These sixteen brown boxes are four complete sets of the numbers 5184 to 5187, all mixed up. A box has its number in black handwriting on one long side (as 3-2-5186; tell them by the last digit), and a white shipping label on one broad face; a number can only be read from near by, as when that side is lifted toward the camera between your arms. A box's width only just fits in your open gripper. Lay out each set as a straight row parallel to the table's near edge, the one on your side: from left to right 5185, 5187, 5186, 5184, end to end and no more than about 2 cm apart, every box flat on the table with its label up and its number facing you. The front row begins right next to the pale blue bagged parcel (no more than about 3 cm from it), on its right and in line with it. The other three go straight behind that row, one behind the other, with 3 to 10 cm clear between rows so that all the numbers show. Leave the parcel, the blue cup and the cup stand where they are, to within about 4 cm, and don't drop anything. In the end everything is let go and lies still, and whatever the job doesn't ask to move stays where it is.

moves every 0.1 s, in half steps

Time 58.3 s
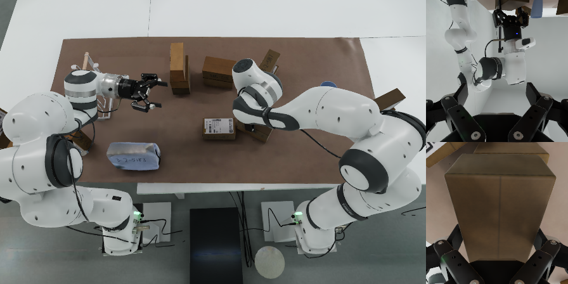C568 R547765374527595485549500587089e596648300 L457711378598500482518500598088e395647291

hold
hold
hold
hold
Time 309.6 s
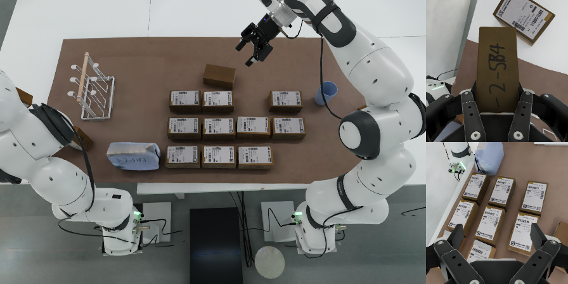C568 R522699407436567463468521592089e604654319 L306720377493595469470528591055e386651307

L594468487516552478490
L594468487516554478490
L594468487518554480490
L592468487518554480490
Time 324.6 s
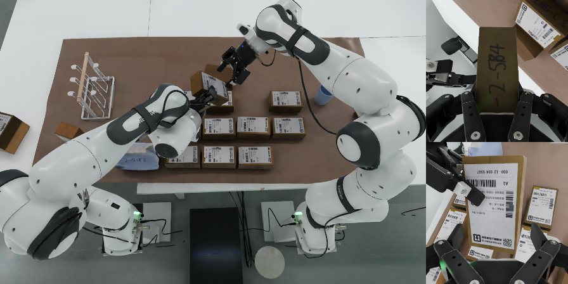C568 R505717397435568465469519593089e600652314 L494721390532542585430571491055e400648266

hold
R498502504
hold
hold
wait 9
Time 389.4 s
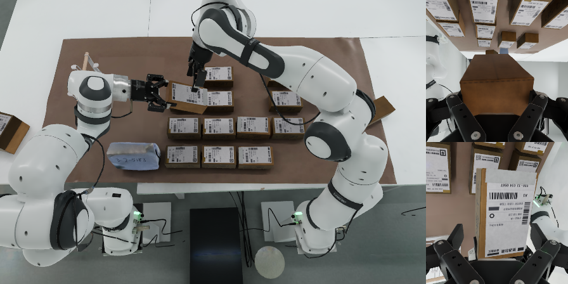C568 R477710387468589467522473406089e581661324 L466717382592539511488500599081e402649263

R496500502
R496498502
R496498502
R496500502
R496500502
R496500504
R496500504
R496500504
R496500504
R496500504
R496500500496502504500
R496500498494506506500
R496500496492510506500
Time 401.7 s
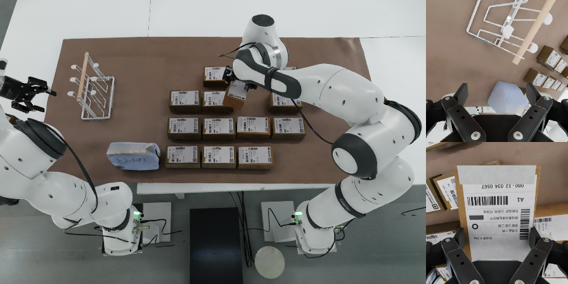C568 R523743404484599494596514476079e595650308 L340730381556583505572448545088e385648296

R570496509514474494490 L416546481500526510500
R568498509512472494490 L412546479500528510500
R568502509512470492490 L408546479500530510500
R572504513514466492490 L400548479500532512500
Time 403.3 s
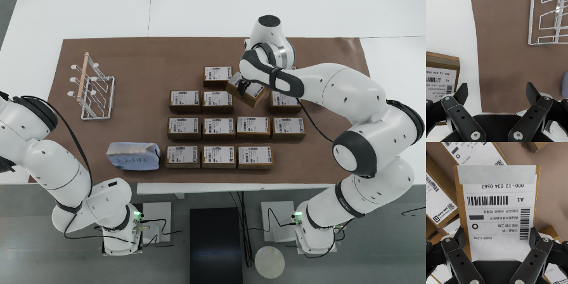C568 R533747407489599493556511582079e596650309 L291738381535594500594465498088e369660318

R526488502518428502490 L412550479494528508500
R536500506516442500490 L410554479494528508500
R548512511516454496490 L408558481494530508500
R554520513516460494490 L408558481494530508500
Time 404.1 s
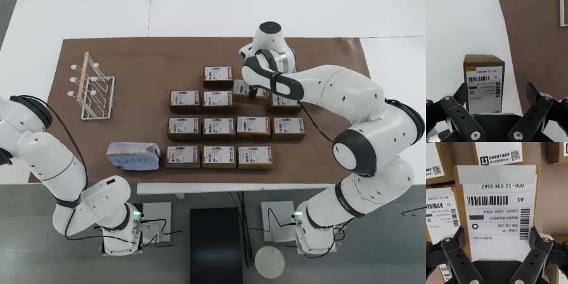C568 R539754408494600495514506599079e596650310 L271745380526596497594474477088e358670325

R530524516510480496490 L466558480492512502500
R528520516510484498490 L474556480492510500500
R528518516510486498490 L480554480492508500500
R528518514510486498490 L480554478492508500500
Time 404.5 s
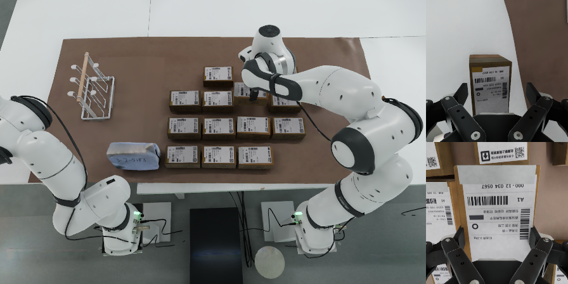C568 R540758408495600495507505600079e596651311 L269748381525597497594475475088e357672326

R528514514510488498490 L482554478492508500500
R526514514510488498490 L484556478492508498500
R524514514510490498490 L486558476492506498500
R524512514510492498490 L486556476492506498500
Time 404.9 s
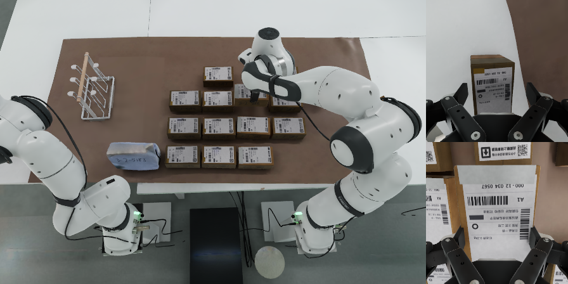C568 R540760408496600495504505600079e596651312 L268750381525597496593475474088e356673327

R524508512508494498490 L486552476492506498500
R522502512508494498490 L488546476494506498500
R522498512508494498490 L490542476494506498500
R522496512510494500490 L490540478494506498500
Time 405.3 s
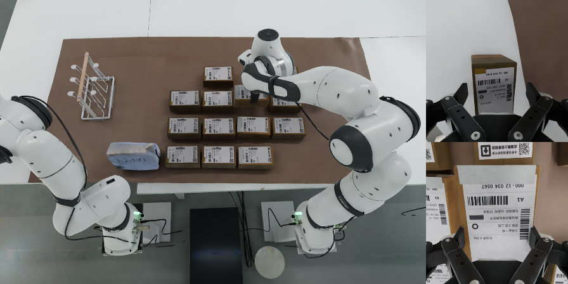C568 R541762408497600495503505600079e596652312 L267751381525597496593475474088e356673327

R522496512510496500490 L490540478494506498500
R520496508508496500490 L492538480494504500500
R516494502 L494528486
R510490496 L500514492
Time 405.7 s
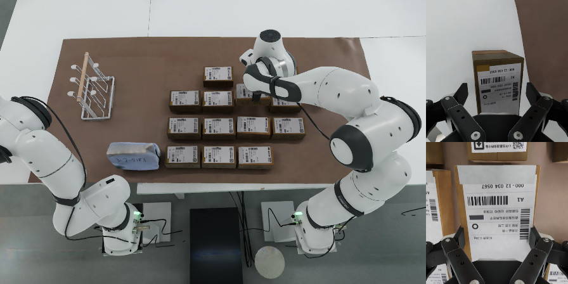C568 R543762411497600498501502600079e596651312 L266756378525597493593474473088e354675328

R506488494 L504502496
R504490492 L504494498
R502494494 L504492498
L506492500
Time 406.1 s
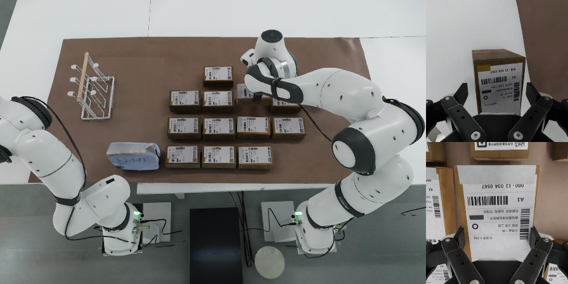C568 R544761410497600499500501600079e597651310 L266757378525597492593474473088e354675328

L506492500
R498504502 L506494500
R496504504 L506494500
R496502504 L506496498
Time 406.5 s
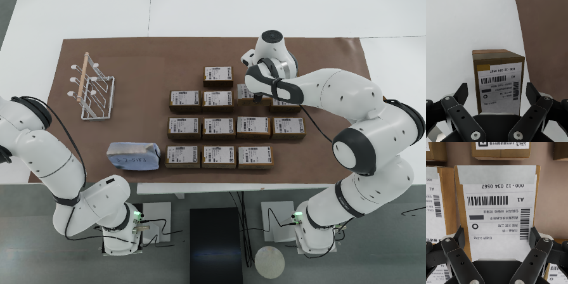C568 R544761409497600499500501600079e597651310 L266756378525597493593474473088e354675328

R496502504 L506500500
R496502504 L504502500
R496502504
R496502504
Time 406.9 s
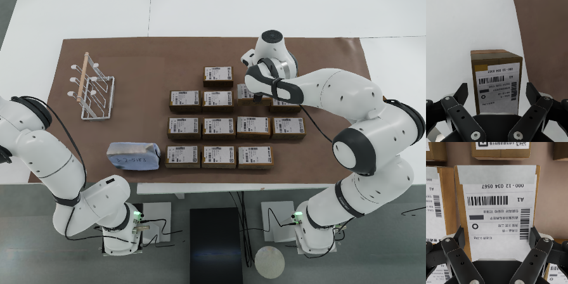C568 R544761409497600499500501600079e597651310 L266756378525597493593474473088e355674327

R496502504
R496502504
R496502504
R496502504
R496502504
R498514504 L496498498
R498526504500504500490 L492496494
R498538502 L492508496
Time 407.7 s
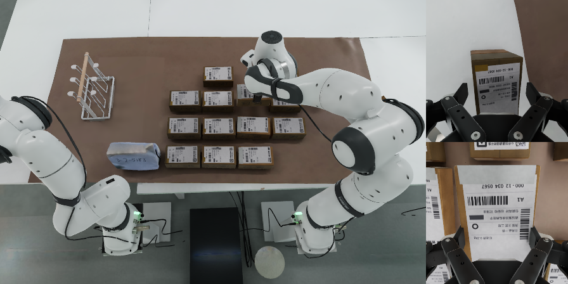C568 R543763410496600499500501600079e596651311 L266756378525597493593474473088e355674327

R500548500 L492520496
R502554498 L494530496
R504554496 L494538496
R506552494 L498536498
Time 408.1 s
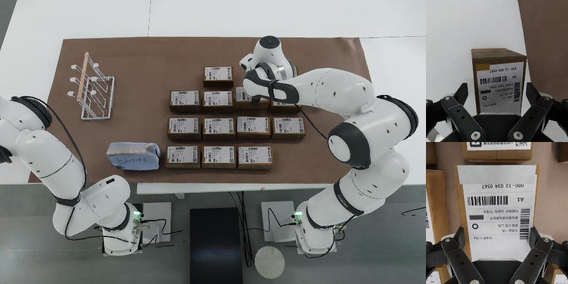C568 R543770411496600499500501600079e595653315 L266759377524597493593474474088e355674327

R508546494 L502532500
R508538492 L512524500
R508530492 L520516498
R510524492 L526508496
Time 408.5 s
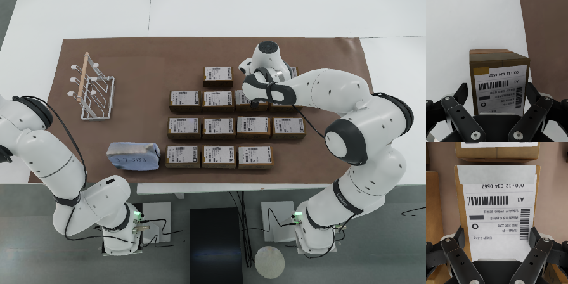C568 R542776411496600499500501600079e594654318 L267763377525597492593474474088e356674328

R510520494 L532502492502502502500
R510516494 L530498492502502504500
R510512494 L528498490504500506500
R510508492 L524504490504500506500
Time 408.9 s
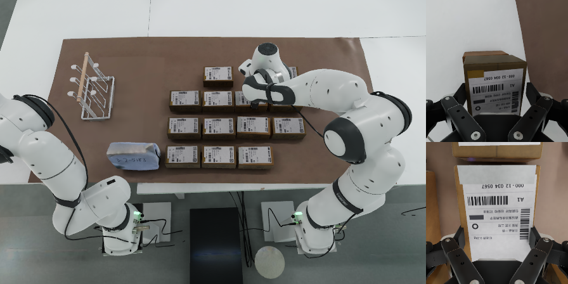C568 R542778411496600499500501600079e594654319 L270763377522597493593477472088e359670326

R510506492 L520510490502500506500
R508506492 L514508490
R508504492 L512512490500498502500
R510504492 L508514492502498504500
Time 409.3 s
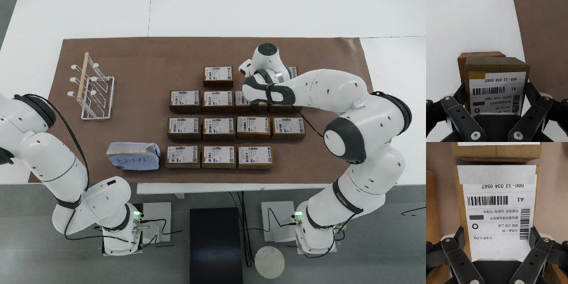C568 R543778411496600499500501600079e594654319 L272765376520598494594479472088e362667325

R508504492 L504510492
R508504490 L506508492502498508500
R508504490 L506506492502498512500
R508504490 L504504494504498518500
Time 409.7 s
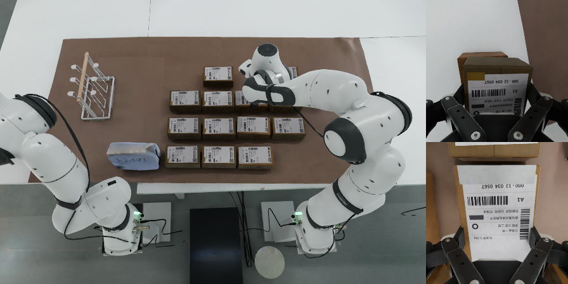C568 R543778411496600500502500600079e594654318 L272767376515599495594484471088e364666324

R508504490 L506502494506498522500
R508504490 L504498494508496524500
R508504490 L504496494508496524500
R508504490 L506494492506494516500
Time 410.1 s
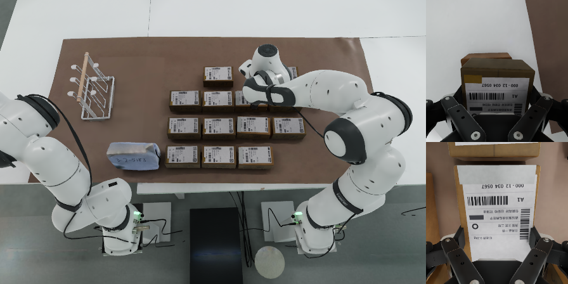C568 R543778411496600501502499600079e594654318 L272768377503600499595497469088e369662321

R508504490 L506492490504494508500
R506504492 L502492490502494502500
R506504492 L498492492500494502500
R506504492 L494492494500494502500
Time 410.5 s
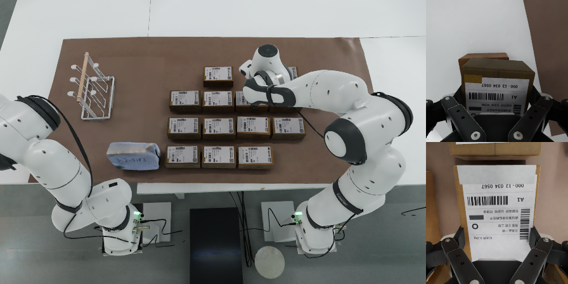C568 R543778410496600501502500600079e594654318 L273768376501600500595499470088e371660319

R506504494 L494492494
R504504494 L496494496
R504504494 L498494498
R504504494
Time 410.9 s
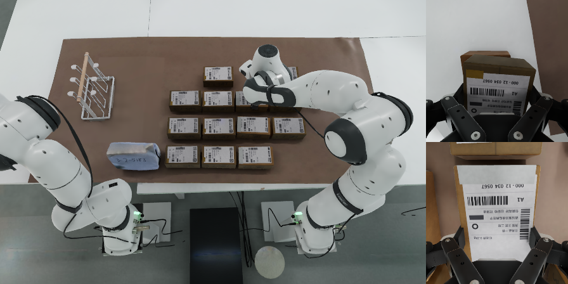C568 R543778410496600501502500600079e594654318 L272767375500600500596500472088e371660319

R504504494
R504504494
R504504494
R504504494
R504502494498498498514 L500500500498500500460
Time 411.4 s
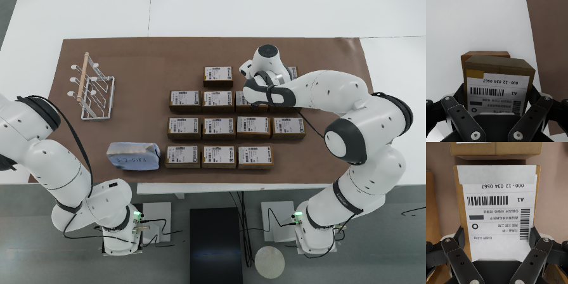C568 R543778410496600501502500600079e594654318 L272767376500600500596500472088e371659319

R504502492498498498510 L500500500498500500460
R506488490498498498510 L500486500500500500460
R504472488498498500507 L500474500500500498460
R508440496502504502500 L514446506500496498460
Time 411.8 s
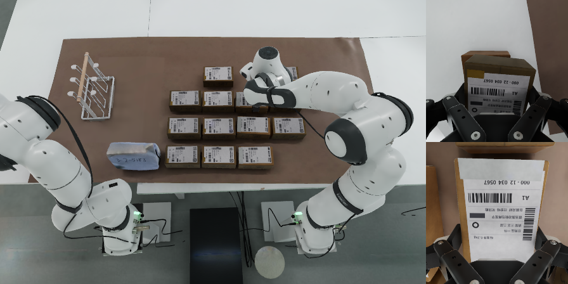C568 R545779408498600499502501600089e595654317 L272766376500600500596500472086e372659318

R516412498502510502500 L528422510500492498460
R530406498504520502500 L546410517500486498490
R538410498504526504500 L558406523500484498490
R542424497504528506500 L564414523500482498490
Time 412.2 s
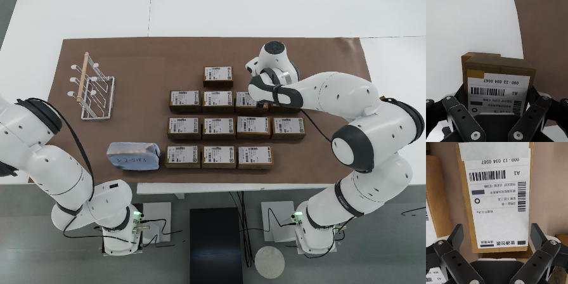C568 R551770408499600501512499599089e597651311 L278755378499600500598501479086e375655313

R544436495502530506500 L568424523500480498490
R544444495502532508500 L572432521500480498490
R542446495502534508500 L576434521500478498490
R526452498502526508500 L560450515500484498490
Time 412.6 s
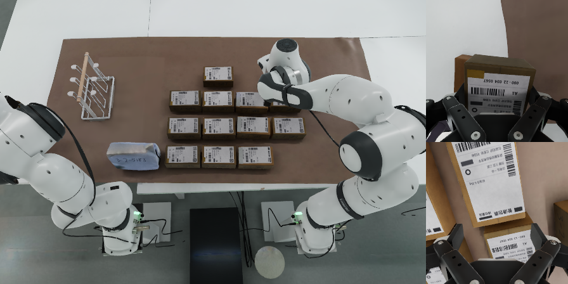C568 R560766407499600502528498596089e600649305 L288745382499600500599501490086e380652308

R526450496502526510500 L560448515500484498490
R528448496502530510500 L564446515500482498490
R536446496502534510500 L572440519500480498490
R524450498500526510500 L560448517500486498490
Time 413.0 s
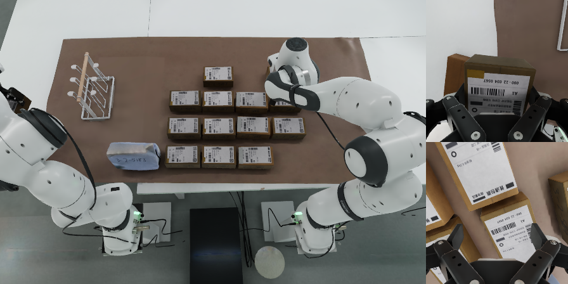C568 R568763407500600504541497591089e602648301 L297738385499600500600501500086e383650303

R524448498502526512500 L562444517500486498490
R526446498502528512500 L564442517500482498490
R532444498502534512500 L570436519500480498490
R522450498502526512500 L556446517500484498490
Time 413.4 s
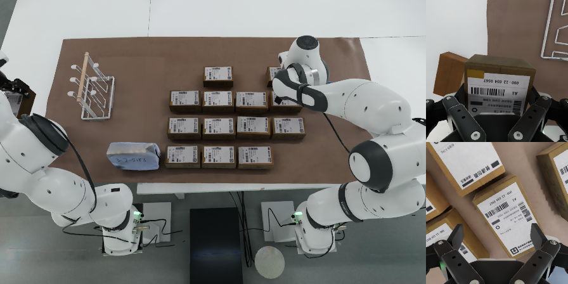C568 R575759406500600505554496584089e604647297 L306731389500600500600500509086e386649299

R524448498502526512500 L558442517500484498490
R526446496502528514500 L560440519498482498490
R532444498502534514500 L566432523498480500490
R522448500502526514500 L552440521498486500490
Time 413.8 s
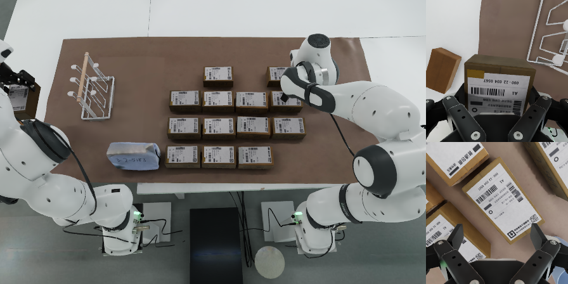C568 R582756405499600505566497575089e606646293 L315724391500600500598500518086e388648295

R522448500504526512500 L554438521498486500490
R524448498504528512500 L556436521498484500490
R532444498504532514500 L564430525498480500490
R522448500502526512500 L552440521498484500490
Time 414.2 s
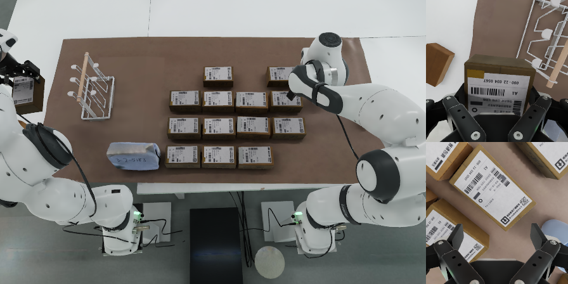C568 R590753404499600506576497565089e607646289 L323717395500600501596500527086e389647293

R526450500504526514500 L556440523498484500490
R528454500504530514500 L560440523498482500490
R536456498504534514500 L568436527498480500490
R524458500504526514500 L554448523498486500490
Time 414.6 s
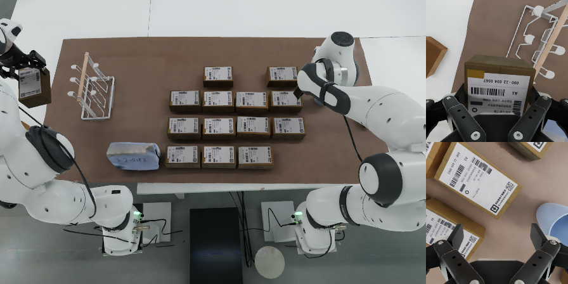C568 R597751404498600508585498553089e608646286 L332710398500600501593499537086e391647292

R526460500504526514500 L560454525498486500490
R530462500504528514500 L566462527498482500490
R540464498504534514500 L580464531498480500490
R546466497504536514500 L590470535498478500490
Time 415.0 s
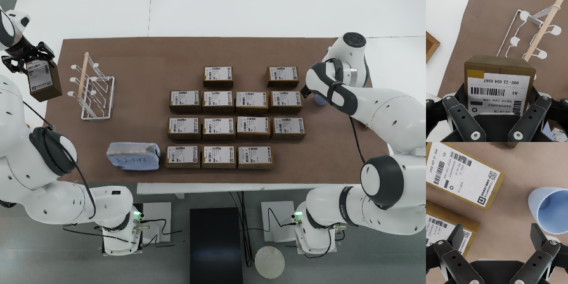C568 R606750402498600508592499539089e609646283 L342706402500600501589499546086e392647292

R548466499506536514500 L594476535498478500490
R546466499506534516500 L594482535498478500490
R528466504506526514500 L568484525496486500490
R528466506506526514500 L568486525496486500490
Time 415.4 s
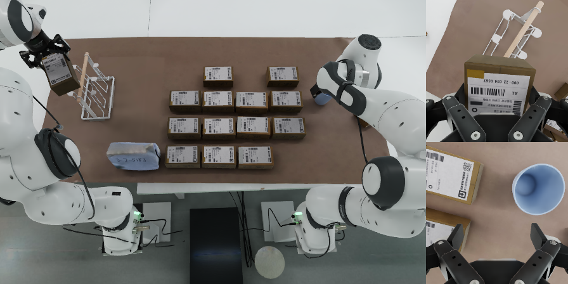C568 R615750400497600509597501524089e609646281 L356705407500600501584500555086e394647292

R530466508508528514500 L570486527496484500490
R538468508508532514500 L580486533498480500490
R528468510508526512500 L566488529498486500490
R532466510508526512500 L570490531498484498490
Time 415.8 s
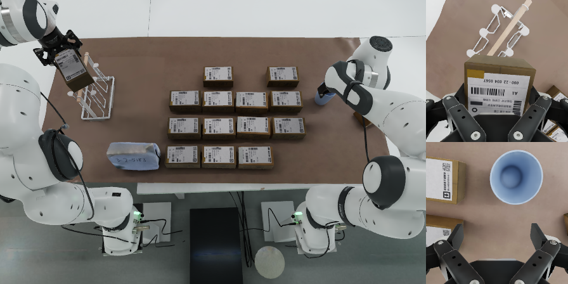C568 R623750399496600509600503510089e609646281 L366705410499600501578500562086e395647293

R534466512510528514500 L572490535496484498490
R542466511510532514500 L582492541496480498490
R532466514510526514500 L568492537496486498490
R534468514510528512500 L571498543496484498490
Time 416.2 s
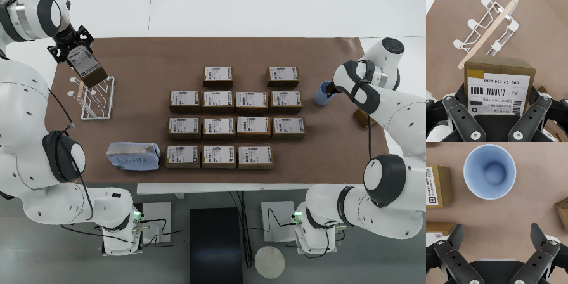C568 R631750398495599510600505495089e610646280 L377704413499600502572500569086e396647294

R536470516510530512500 L573502545496482498490
R544472515510534514500 L583506549496480498490
R532472518510524512500 L567504543496486496490
R536478520512526512500 L569514545496486496490
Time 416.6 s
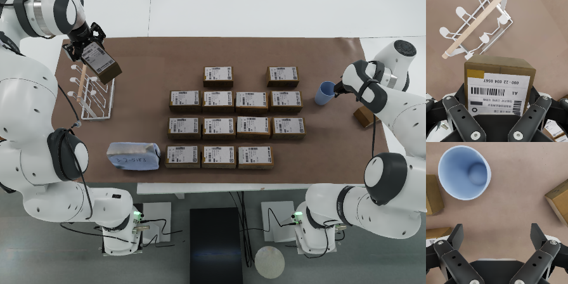C568 R638750396494599511598508481089e610646280 L388705416498600501565500576086e397648296

R540482522512530512500 L569524547496482496490
R548486523512534512500 L579532551496478496490
R556490523510536512500 L585544555498478496490
R560494525510536512500 L585552557498478496490
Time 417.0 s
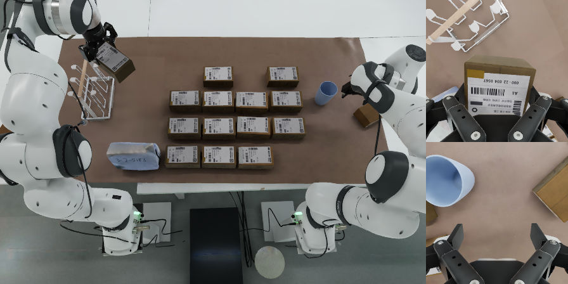C568 R646751394493599513593511465089e610646280 L398710420498600500556501583086e399648300

R560496529510536512500 L581558555498480496490
R544496533508528510500 L559546545498484496490
R546496535508528510500 L559548543498484496490
R550496537508530512500 L561550541500482496490
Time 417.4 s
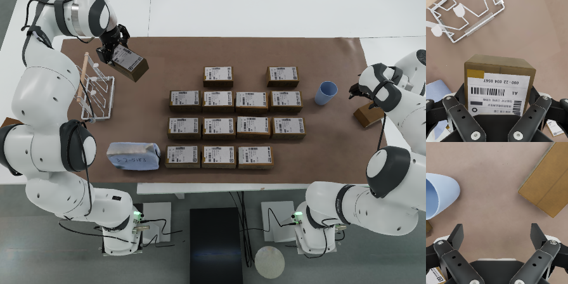C568 R653753392492599514586514451089e611646281 L407717424498600500548501588086e400649305

R560496537510532512500 L569558543500480496490
R552492539510526510500 L558548537500486496490
R559490541508526508500 L560554537498484496490
R561490543508530510500 L560558539498482496490
